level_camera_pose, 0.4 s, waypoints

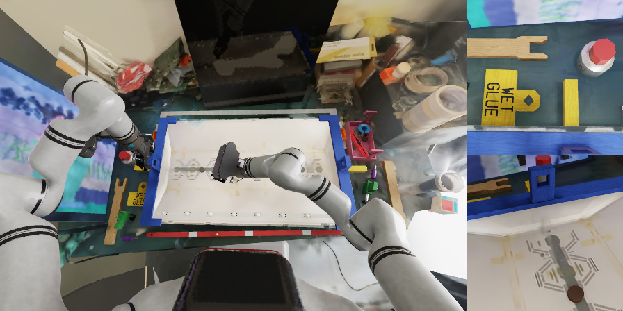R -103 673 195, -62 76 19, 29 -1 96, 35. L -321 592 217, -15 99 0, 2 0 100, 56. Camera 750, -6 94 35, 100 6 0
R474668299438576519529499596035 L420648304485599500502500600056

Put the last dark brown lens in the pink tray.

R461674302437575520531501595036 L420648304484599500502500600056
